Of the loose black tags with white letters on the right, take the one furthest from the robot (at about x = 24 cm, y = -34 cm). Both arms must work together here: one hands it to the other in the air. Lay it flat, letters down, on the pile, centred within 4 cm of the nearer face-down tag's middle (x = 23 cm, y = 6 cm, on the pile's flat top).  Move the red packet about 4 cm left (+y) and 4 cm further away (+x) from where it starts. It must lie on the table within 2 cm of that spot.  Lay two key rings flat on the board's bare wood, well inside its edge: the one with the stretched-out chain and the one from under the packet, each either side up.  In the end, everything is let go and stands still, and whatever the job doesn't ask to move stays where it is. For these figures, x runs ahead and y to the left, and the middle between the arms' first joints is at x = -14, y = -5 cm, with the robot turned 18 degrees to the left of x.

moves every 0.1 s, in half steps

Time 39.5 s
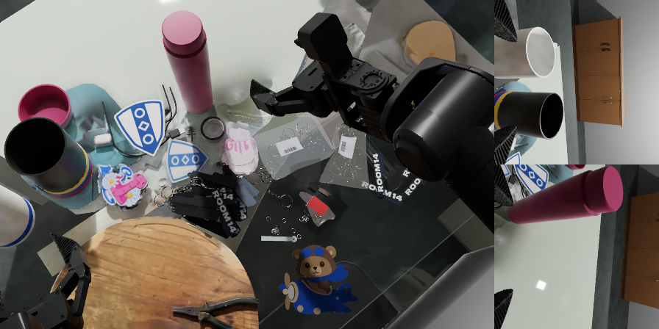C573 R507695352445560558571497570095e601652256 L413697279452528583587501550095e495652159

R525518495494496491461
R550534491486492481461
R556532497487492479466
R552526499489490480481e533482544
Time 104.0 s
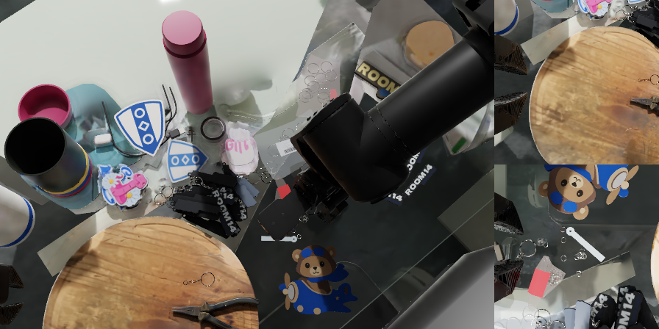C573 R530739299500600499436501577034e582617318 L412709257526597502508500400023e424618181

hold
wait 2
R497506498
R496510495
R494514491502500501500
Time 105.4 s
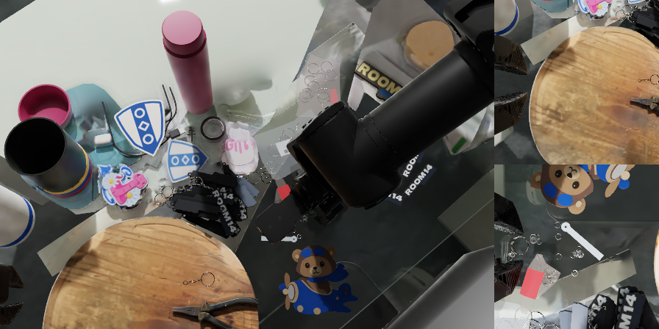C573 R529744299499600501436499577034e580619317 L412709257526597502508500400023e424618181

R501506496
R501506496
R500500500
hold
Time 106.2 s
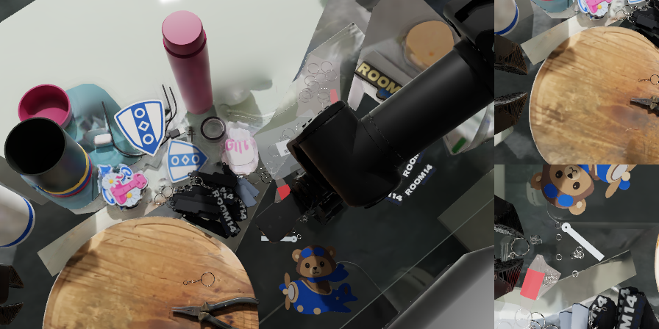C573 R529744299500600500436500577027e580619317 L412709257526597502508500400023e424618181

R498500499500500500484
R499500502502500501489
R499500502502500501489
R500500500500500500489
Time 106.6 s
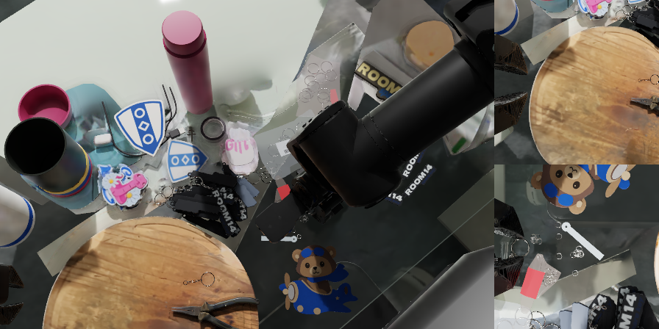C573 R529743299500600500436499577024e581619317 L412709257526597502508500400023e424618181

R501494498
R501486498
R498464499
R497448501
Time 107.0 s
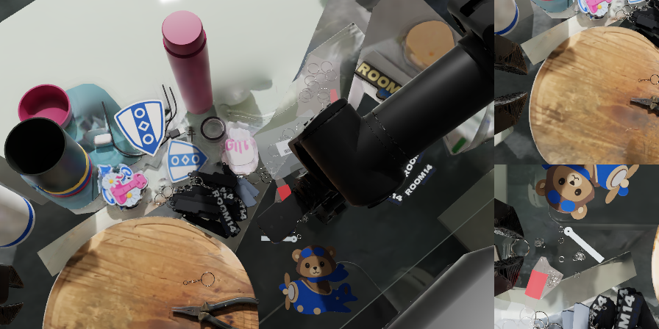C573 R530741299500600500436500577024e581618317 L412709257526597502508500400023e424618181

R493464503
R495486504
hold
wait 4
R475486490498496503490
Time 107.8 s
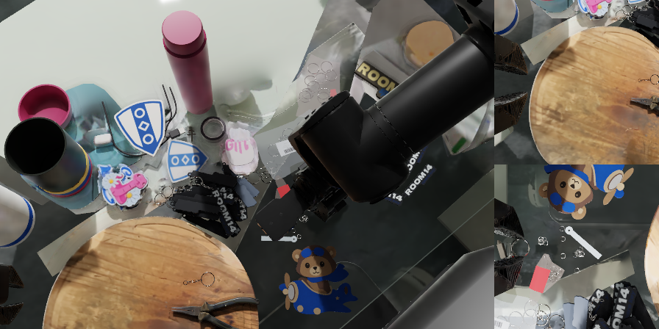C573 R529736299500600500436500577024e582616319 L412709257526597502508500400023e424618181

R449472479497492505490
R432466475495490507490
R454478483497492505490
R452488482497492505490
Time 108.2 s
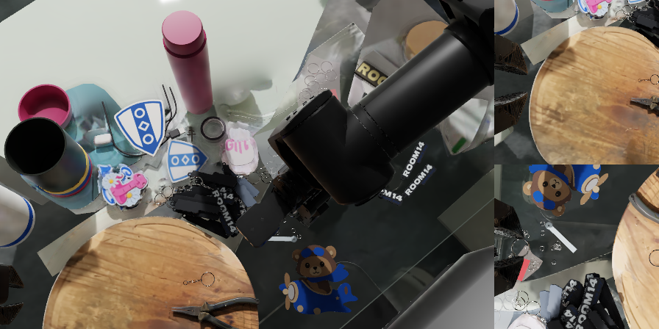C573 R519731295497600497432500573024e576614319 L412709257526597502508500400023e424618181

R440492474495490504490
R425492471494488505490
R448494484497492505490
R451496483497494505490
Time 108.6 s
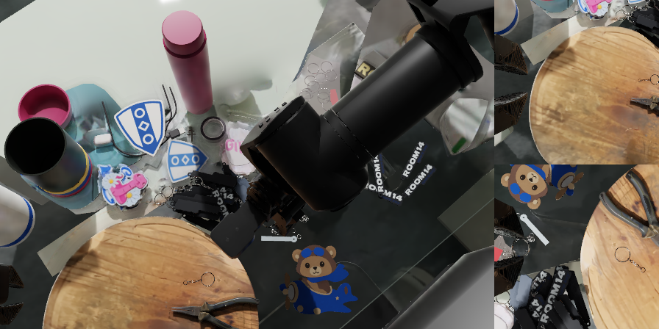C573 R509730290495600493428501569024e569615319 L412709257526597502508500400023e424618181

R439500475497492505490
R425498471495488507490
R449498479497492505490
R451500483497492505490e473510486
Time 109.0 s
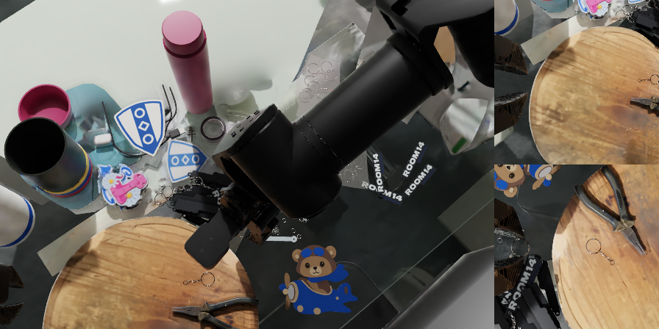C573 R497729286492599489424501564024e561615316 L412709257526597502508500400023e424618181

R439502475495490504490
R429502466494490505490
R451502476497494505490
R453504480497494505490
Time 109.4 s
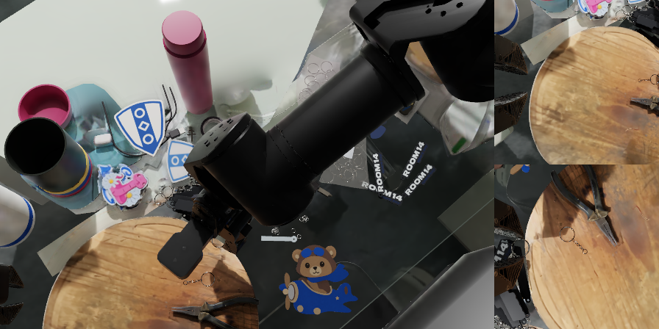C573 R486729282490598486420501560024e554617313 L412709257526597502508500400023e424618181

R440506474495490504490
R430506467494488505490
R454504478498492503490
R458514481498494503490
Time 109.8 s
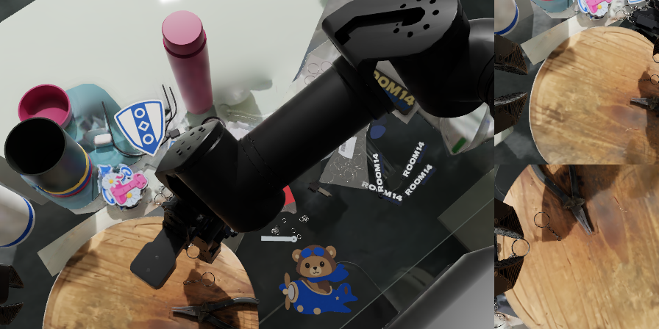C573 R475730277488598482417500555024e547618309 L412709257526597502508500400023e424618181

R446524476495490504490e470528462
R444528472495490504490e468532454
R463522472493494503490
R482518483
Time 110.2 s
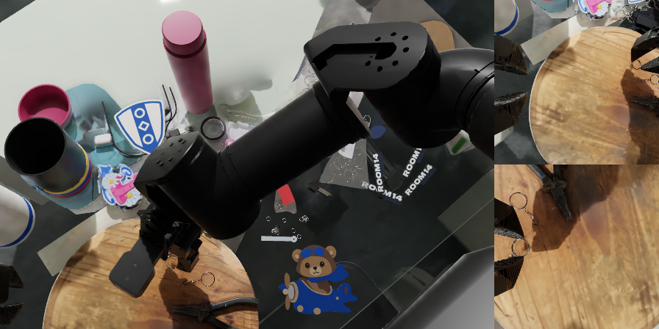C573 R466734273487597478414500550024e542622303 L412709257526597502508500400023e424618181

R495516497
R501514496
R502512494
R502508494500500500514
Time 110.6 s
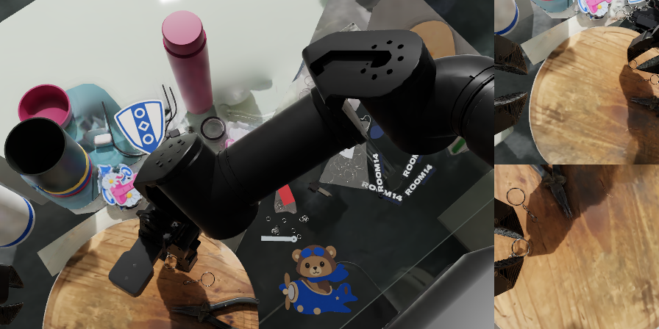C573 R466736273487597477414500551025e541623301 L412709257526597502508500400023e424618181

R501506496500500500512e505512493
R501504496500500500509e506510495
R502504494
R504502498
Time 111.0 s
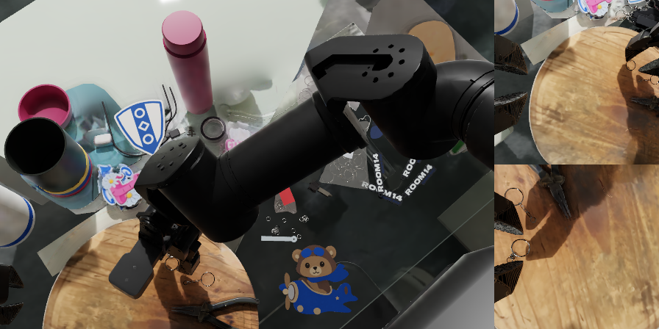C573 R466737273487597477414500551034e542624301 L412709257526597502508500400023e424618181

hold
hold
R500494500
R500486500
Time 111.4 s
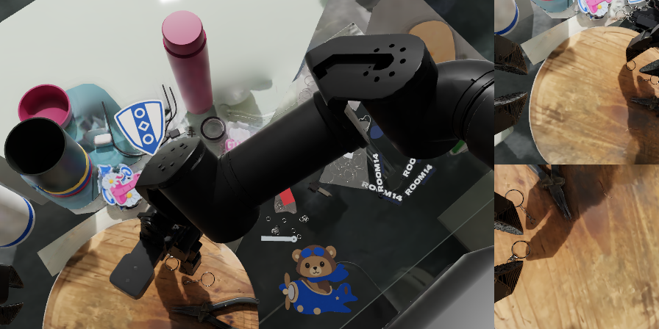C573 R466736272487597477414500551035e542624301 L412709257526597502508500400023e424618181

R505462503
R512444508
R506460509
R500484507
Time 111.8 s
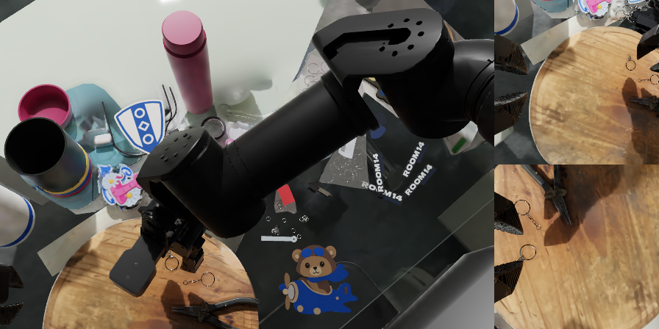C573 R468729273487597477414500551035e545621305 L412709257526597502508500400023e424618181

R501496503
hold
Re504506498
Re504508498
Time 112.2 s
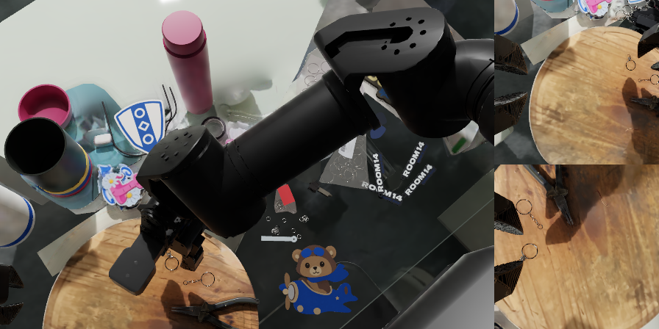C573 R468729274487597478414500551035e546621306 L412709257526597502508500400023e424618181

hold
R528472512504508498500
R555440530506516495500
R556440538505516496500
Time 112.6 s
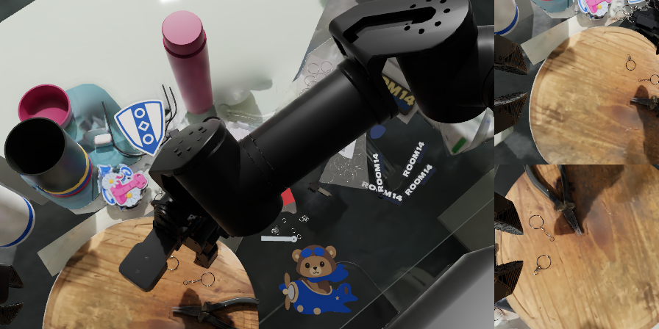C573 R476722276488597481418501557035e551619310 L412709257526597502508500400023e424618181

R551456539506514499500
R554468534504514498500
R556476536504514498500
R558482539504514498500
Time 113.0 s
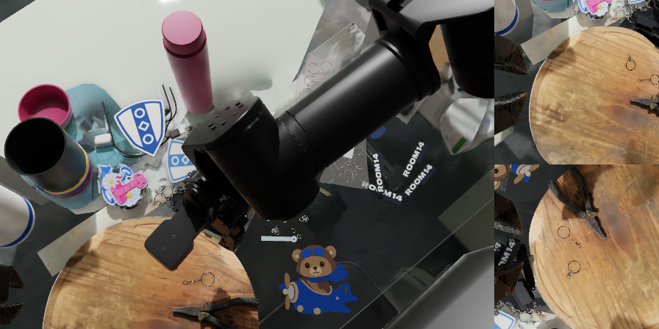C573 R487716283489598485424501565035e561616316 L412709257526597502508500400023e424618181

R558486535505514496500
R561490535505514496500
R561490532502514497500
R563492536502514497500
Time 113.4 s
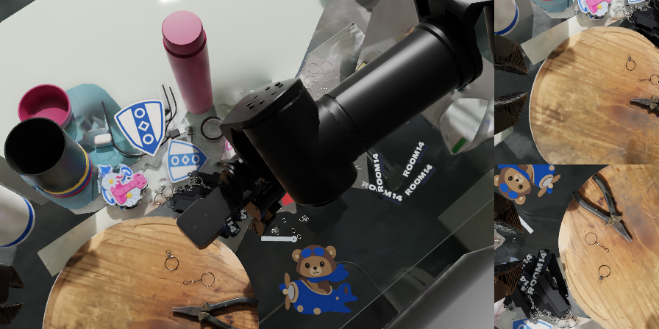C573 R500714290490599489430501572035e572615318 L412709257526597502508500400023e424618181

R562492537505514496500
R564492537505516496500
R562490533504514498500
R563490536502514497500
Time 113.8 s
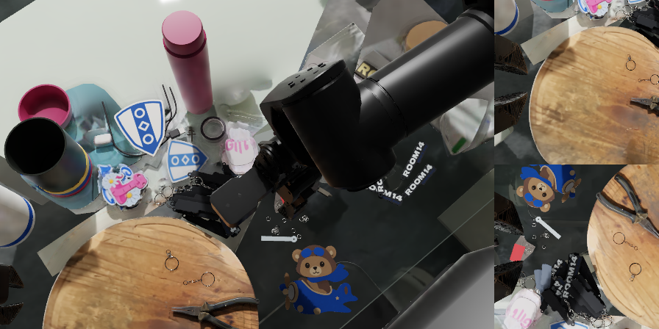C573 R511713296492599492437501577035e582614320 L412709257526597502508500400023e424618181

R563492536503516495500
R557492534505514496500
R537496520503508499500
R531496519503508499500
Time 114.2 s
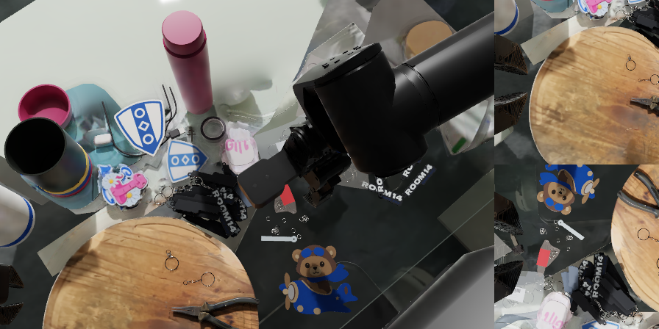C573 R522712302494600495444501583035e591612320 L412709257526597502508500400023e424618181

R529496518501508498500
R528496519502506497500
R523496516503506499500
R518496512
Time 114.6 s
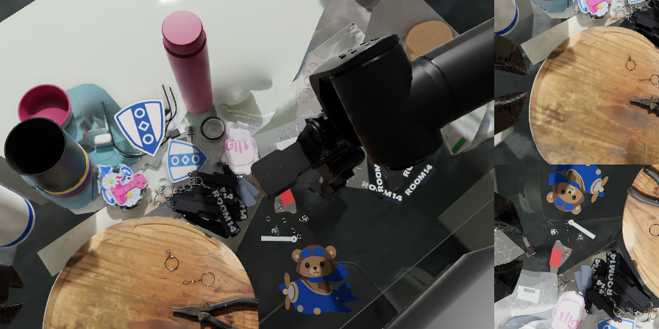C573 R527711304495600497447500585035e596610319 L412709257526597502508500400023e424618181

R517498511501504498500
R512498511
R512496508501504498500
R512496511
